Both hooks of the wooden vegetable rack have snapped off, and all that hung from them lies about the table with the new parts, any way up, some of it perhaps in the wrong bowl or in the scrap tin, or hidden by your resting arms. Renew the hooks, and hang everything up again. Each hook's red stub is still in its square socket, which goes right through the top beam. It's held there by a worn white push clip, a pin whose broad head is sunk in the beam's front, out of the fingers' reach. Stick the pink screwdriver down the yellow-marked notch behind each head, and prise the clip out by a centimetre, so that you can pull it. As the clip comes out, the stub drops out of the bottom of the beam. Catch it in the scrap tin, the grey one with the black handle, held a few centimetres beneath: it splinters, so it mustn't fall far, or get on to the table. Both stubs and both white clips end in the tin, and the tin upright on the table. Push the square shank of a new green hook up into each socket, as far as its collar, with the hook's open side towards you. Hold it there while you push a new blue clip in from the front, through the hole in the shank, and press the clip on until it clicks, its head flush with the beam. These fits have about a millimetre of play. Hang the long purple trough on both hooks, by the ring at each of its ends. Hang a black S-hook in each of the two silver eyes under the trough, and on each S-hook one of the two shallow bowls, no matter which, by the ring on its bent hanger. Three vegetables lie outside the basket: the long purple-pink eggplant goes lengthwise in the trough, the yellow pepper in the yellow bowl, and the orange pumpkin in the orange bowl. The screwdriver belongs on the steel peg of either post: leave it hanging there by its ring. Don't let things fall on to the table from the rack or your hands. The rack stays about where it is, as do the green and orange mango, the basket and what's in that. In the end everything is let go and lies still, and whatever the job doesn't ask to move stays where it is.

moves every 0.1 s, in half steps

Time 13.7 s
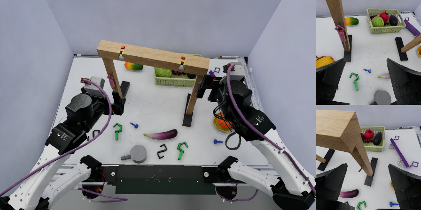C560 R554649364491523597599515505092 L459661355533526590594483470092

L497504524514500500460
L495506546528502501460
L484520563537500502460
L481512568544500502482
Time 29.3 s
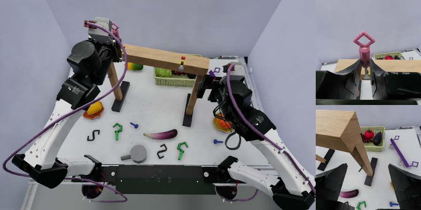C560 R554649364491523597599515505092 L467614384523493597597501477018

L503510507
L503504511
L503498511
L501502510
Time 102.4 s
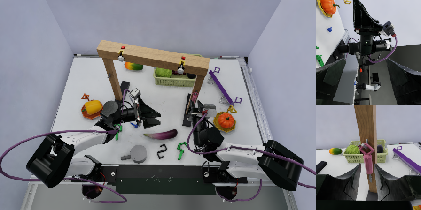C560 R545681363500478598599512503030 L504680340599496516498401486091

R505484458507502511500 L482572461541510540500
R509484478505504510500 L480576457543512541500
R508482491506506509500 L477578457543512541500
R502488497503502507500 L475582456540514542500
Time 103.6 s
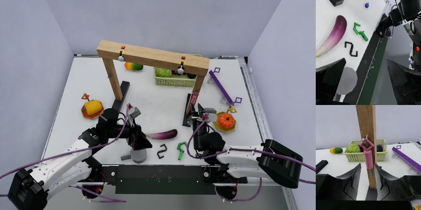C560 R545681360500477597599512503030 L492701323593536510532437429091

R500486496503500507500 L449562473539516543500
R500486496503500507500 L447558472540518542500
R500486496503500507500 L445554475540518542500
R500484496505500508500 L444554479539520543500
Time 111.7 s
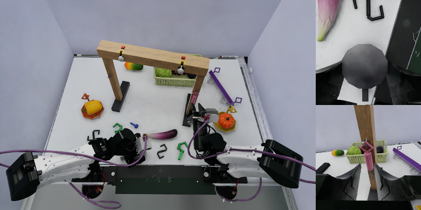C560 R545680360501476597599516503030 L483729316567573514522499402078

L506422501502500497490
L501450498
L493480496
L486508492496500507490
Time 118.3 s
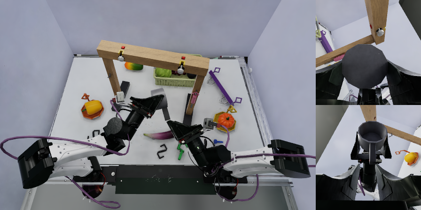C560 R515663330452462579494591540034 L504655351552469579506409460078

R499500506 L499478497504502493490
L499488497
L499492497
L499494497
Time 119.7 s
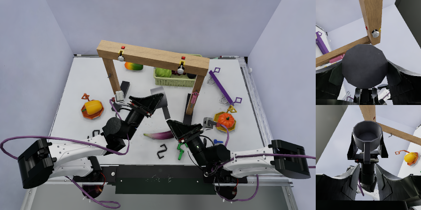C560 R514663331451462579494592540034 L503653351551466579503409458078

hold
hold
hold
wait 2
R491496506501496498500
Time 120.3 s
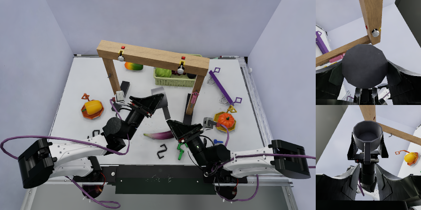C560 R514663331451462579494591540034 L504653351552466578503409458078

R482494514501492498500
R483494513501492498500
R478496512499492497500
R478498512499494497500
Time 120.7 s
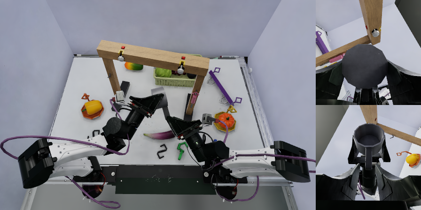C560 R513661334451461578492591541034 L504653351552466578503409458078

R480496516
R482498517
R484502514499498497500
R486502510
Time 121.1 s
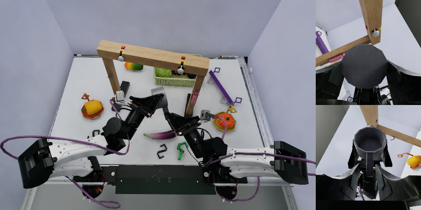C560 R512659337451461578492591541034 L504653351552466578503409458078

R489506507
R492506502
R494506501
R494506501
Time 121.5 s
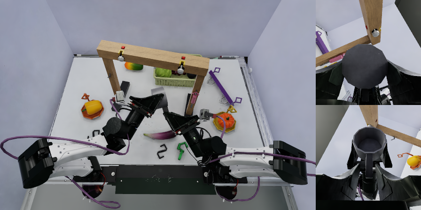C560 R511659337450461577492591541034 L504653351552466578503409458078

R494506501
R494506501
R494506501
R494506501
R497506501
R497504501
R497504501
R497504501
R497504501
R497504501
R497504501
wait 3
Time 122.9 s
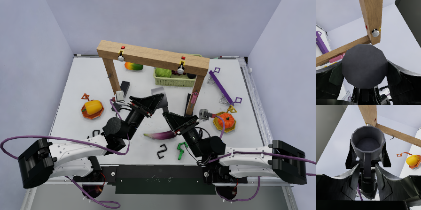C560 R510660338450462578493591540034 L504653351552466578503409458078

hold
hold
hold
R501498498500502500466
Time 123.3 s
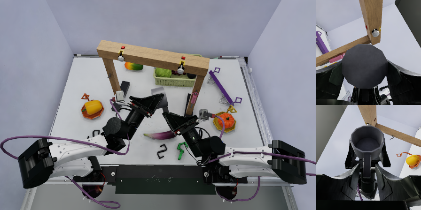C560 R510660338450462578493591540028 L504653351552466578503409458078

R501498498500502500466
R502498501500502500480
R503498502500502500488
R503498502500502500488
R502498501500502500488
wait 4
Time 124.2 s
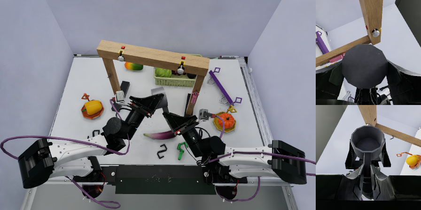C560 R510660338450462578493591540014 L504653351552466578504409458078

L498500499500500500514
L498500499500500500513
L498500499500500500512
R502496501
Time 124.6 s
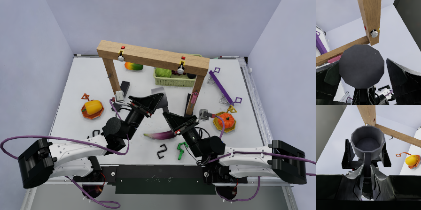C560 R510660338450463578494592540014 L503652351552465578502409458089

R503496499 L502506501
R503496499 L502506501
R501496498 L502506501
R501496498 L489520488499498506500
R501496498 L478532479499496509500
R501496498 L472540473499494509500
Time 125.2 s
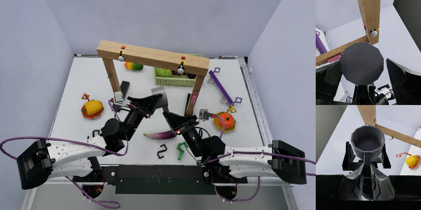C560 R511660338450463578494591540014 L502653349551465578501409458089

L474542470499496509500
L481540474499496509500
L486536477499498509500
L488534481499496509500
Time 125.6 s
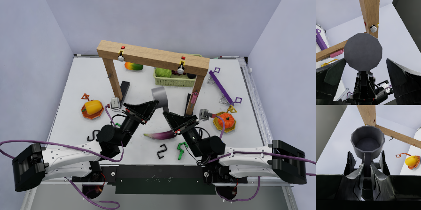C560 R511660338451463578494591540014 L499655344552464578501409458089

L489532484499496509500
L492530490498496511500
L495530497498496511500
L499520502499496509500
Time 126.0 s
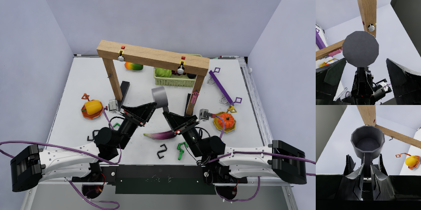C560 R511660338451463578494591540014 L498654343552463577499410457089

L507516504499496509500
L508518505499496509500
L507518504499496509500
L505512503499496509500
L503512502500498507500
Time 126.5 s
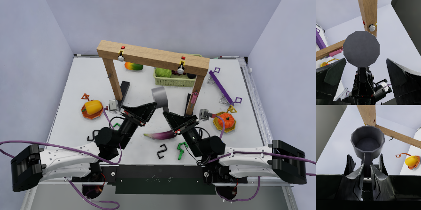C560 R511660338451463578494591540014 L498655343552464578500409458089

L505512503499498509500
L505514503499498509500
L506514501499498509500
L505514503499498509500
L505514503499498509500
L505514503499498509500
L505514503499498509500
L505514503499498509500
L505512503499498509500
L503510502499498506500
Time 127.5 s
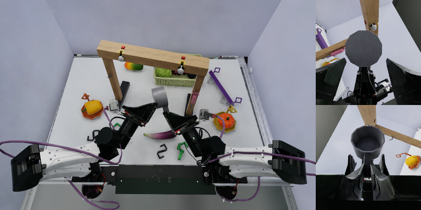C560 R511660338450462578494591540014 L498656343552465578502409458089

L503506502
L502504501
hold
hold
R494496517504504486490 L502502501501498503460
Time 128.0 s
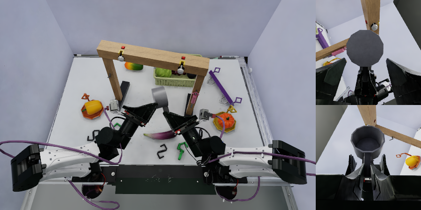C560 R511660338451462578494591540014 L498656343552465578502409458083

R488490535509508470490 L502502501501498503460
R477488544513512456490 L502502501499498502463
R470492552516514444490 L506508499500500504475
R470508552513516437490 L509516496499502506481
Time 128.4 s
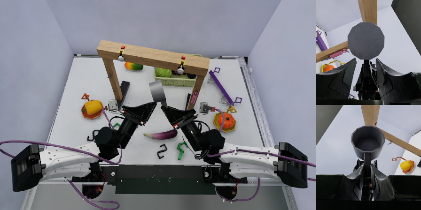C560 R508654343449464578508588546014 L497655344550464579501409458042

R471522546511512434490 L509518496500504507500
R481540542507512429490 L508512495500504504500
R491550541506512426490 L506512494
R506548539505512428490 L508512495
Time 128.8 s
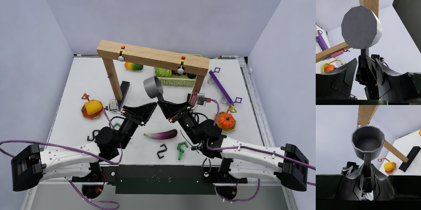C560 R506655348445475579534580550014 L498655344550465579502409458041

R514544537504510429490 L508512495
R524538534505510432490 L523520505494504520500
R529536530505508432490 L538528512488506535500
R532532527505506432490 L550514517483506546500
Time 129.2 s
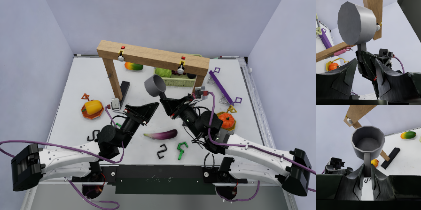C560 R508657352442488581557565551014 L501656344553471579508408461041

R536530525505504432490 L553500521480506551500
R540524527504504434490 L552496523478504554500
R544522528504502434490 L548506525476504561500
R550518529504502434490 L542518527474504564500
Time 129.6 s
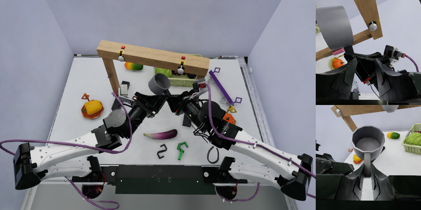C560 R513656355441501581573545552014 L508646348559487580525409467041

R556516528504502434490 L536520525473504566500
R565516524504500434490 L530518524473504566500
R572518521504500434490 L525516520474504564500
R579518517503500436490 L519516519475504562500
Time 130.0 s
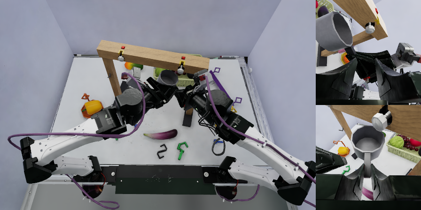C560 R522654359443513581582521554014 L515640352561510579546415475041

R581512510502500440490 L515518517475502562500
R559512504502500456490 L505528510479502548500
R546502510500500469490 L503522511483502542500
R535492515500500481490 L503516514484504540500
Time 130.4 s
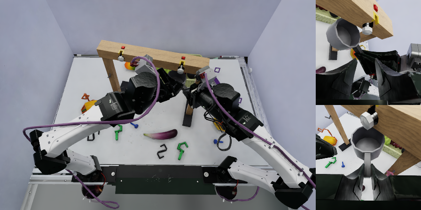C560 R529654360446522581583504555014 L519639354558529576563424481041

R529484525500502488490 L506498525490502527500
R522482528500504493490 L504500528494500517500
R511492524499504494490 L494518525495498511500
R508500521496504495490 L495512523497498508500
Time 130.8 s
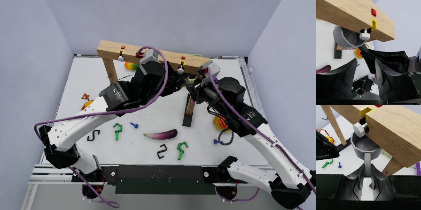C560 R532650362446522581584502555014 L521638357556536574568429483041

R511498521498506496490 L501498522
R512494522498506496490 L502492523
R514492523498506499490 L502490523
R512492522498506499490 L501494522501498498500
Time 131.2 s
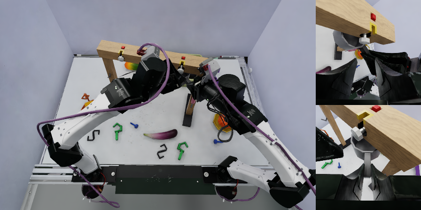C560 R532649364447522582584502554014 L522637359556536574569430483041

R512498519498506499490 L500496519
R509500515499506497490 L499498513
R508502514499506497490 L498496511
R510502514499506497490 L499496509
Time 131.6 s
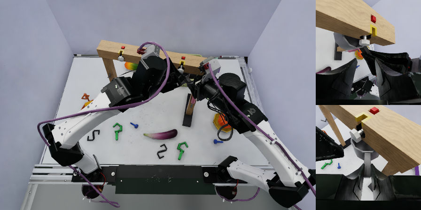C560 R532648364447522582584501554014 L522637360556537574569429483041

R509502513498506499490 L498496511
R509502513498506499490 L498496511
R509502513498506499490 L498496511
R509502513498506499490 L498496511
R509502513498506499490 L498496511
R510502514498506499490 L499496509
R509502513498506499490 L500496507
R509502513498506499490 L502494504
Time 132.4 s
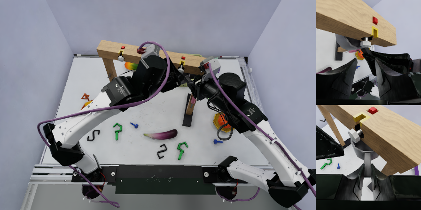C560 R533648365447523582584501554014 L521638361556537574569430483041

R506502509 L501494503
R506500509 L501492503
R506500509 L501494503
R506500509 L502494501
R506500509 L502494501
R506502509 L502492501
R505502508 L502492501
R504502505 L502494501
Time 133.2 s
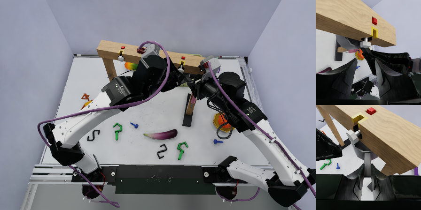C560 R533648366448523582585501553014 L521637361556537574569430483041

R503500502 L502494501
R503500502 L502496501
R503500502 L502496501
R503500502 L502496501
R502500504 L502496501
R502500504 L502496501
R502500504 L502496501
R503500502 L502496501
R503500502
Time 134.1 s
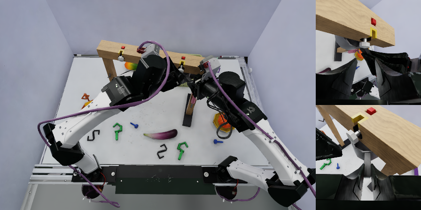C560 R533648366448523582585501553014 L522637361556536575569429483041

R503500502
R503500502
R503500502
R503500502 L503500514
R503500502 L506500525503500499500
L506498528
L506498528
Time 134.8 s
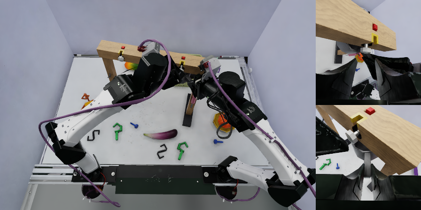C560 R533648366449523583585501553014 L522637365555536576569430483041

L506494520
L507492519
L505492518
L507494516
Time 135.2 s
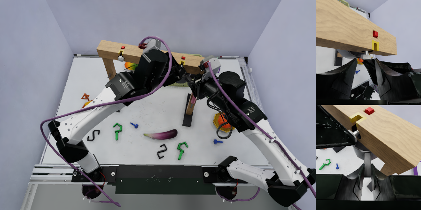C560 R533648366449523583585501552014 L522637368554535576569430483041

L507494516500502500500
L504494512
L503496507
hold
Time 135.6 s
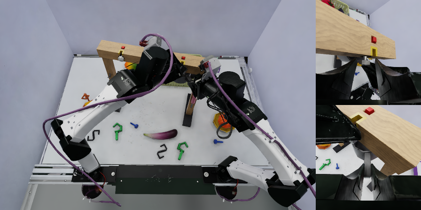C560 R533648366449523583585501552014 L523637370554535577569429483041

hold
hold
hold
hold
hold
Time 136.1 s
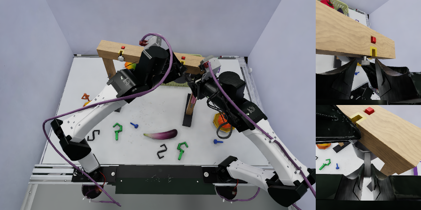C560 R533648366449523583585501552014 L523636370555534576568429483041

hold
L499504497
L498504499
hold
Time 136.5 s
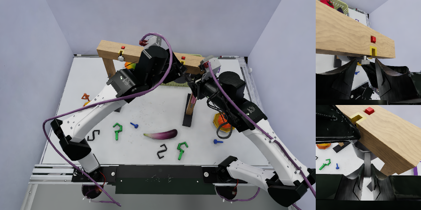C560 R533648366449523583585501552014 L523636370555535576568429482041

hold
hold
L500502500500500500495
L500502500500500500495
L500502500500500500492
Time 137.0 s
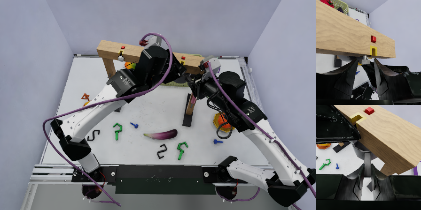C560 R533648366449523583585501552014 L523636370555535576569429483036

L500502500500500500492
L500502500500500500492
L500502500500500500492
L500502500500498500492
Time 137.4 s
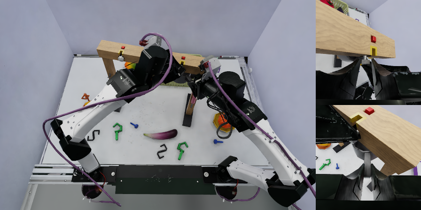C560 R533648366449523583585501552014 L523636370555535576569429482025

L500502500500498500492
L500502500500500500492
L500502500500500500492
L501502498500500500495
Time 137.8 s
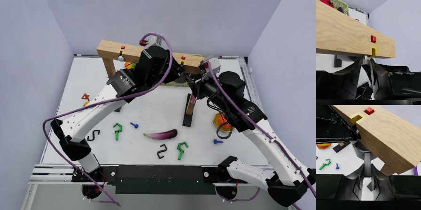C560 R533648366449523583585501552014 L523636370555535576569429482021

L500502500500500500495
L497506489497498501506
L493512477
L490512470
L485512467
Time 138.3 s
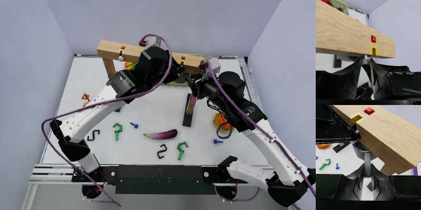C560 R533648366449523583585501552014 L523636370555534576568429482021

L483516459495496504500
L479522454493496507500
L478522453493496507500
L478522453491498506500
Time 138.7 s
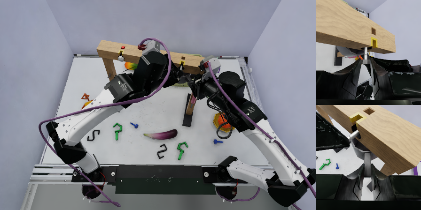C560 R533649366449523583585501552014 L522637365555535576569430482022

L480520457492498505500
L483514463493496503500
L487506468
L487504475
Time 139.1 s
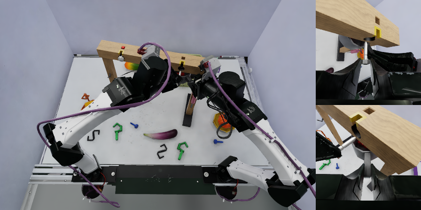C560 R533649366449524583585501552014 L521639361554538575571432483021

L487502483
L491490492500496496500
L497478498503498492500
L498478496503498492500
L498478496503498492500
L499478494504498490500
L498476496504498490500
L498478496503498492500
L498478496503498492500
L496478495503498492500
L499478494503498492500
L498478496503498492500
L499478494503498492500
L496478495503498492500
L496478495503498492500
L496478495503498492500
L480480494495498497490
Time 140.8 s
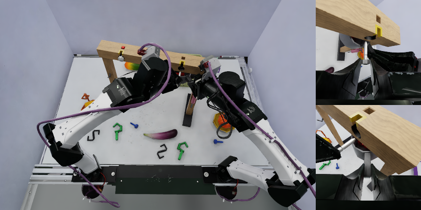C560 R533649366449524583585501552014 L521639361554538575571432483022

L461480494489496503490
L434470492483492501490
L418468491479488499490
L431488490480488502490
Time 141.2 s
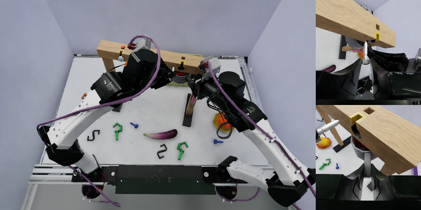C560 R533649366449524583585501552014 L513632361552540576571430489021

R481502504502502501490 L426502482478486501490
R462506507501506503490 L418504477478482498490
R448510512502508504490 L402502476477478495490
R432522511502508504490 L396498477476474492490
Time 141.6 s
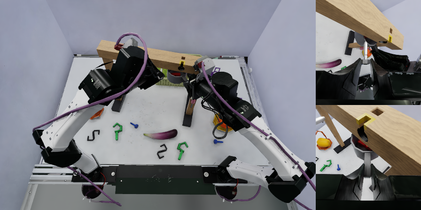C560 R528650367449524583586502552014 L502633360545548576572431501021

R429530515502508504490 L403500474478472491490
R426540517501510503490 L412510475478472491490
R448540515499508502490 L439514481481480493490
R448552508497510498490 L449526487480480494490
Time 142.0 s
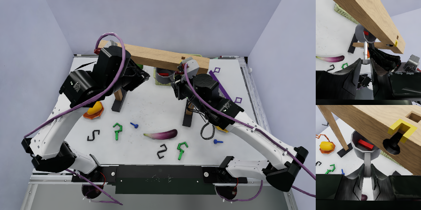C560 R517654369450523584586502551014 L490632358538551577568428514021

R450558501497510498490 L457540490476480497490
R435564495497508498490 L456552491472478496490
R448560496498506496490 L466546490475482498490
R456566491498508496490 L470546491474484496490
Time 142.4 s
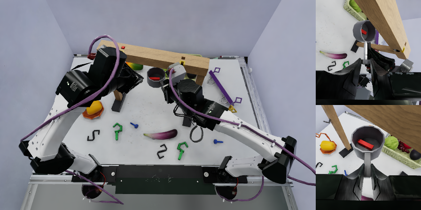C560 R507660368452525584587502549014 L484636358532558575565429527021

R459568486499510497490 L475548491473486495490
R448574477500510500490 L473556495468484494490
R458566481499508497490 L479548492474486496490
R463568477499506497490 L484548492473488495490
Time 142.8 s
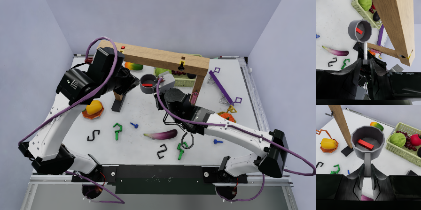C560 R499669365453525585588502548014 L481642359529565571561431538021

R467564470499506497490 L488552493471488494490
R459570460 L485558498468484494490
R464564463 L488552497472488496490
R461550457499500497490 L490554496469488497490
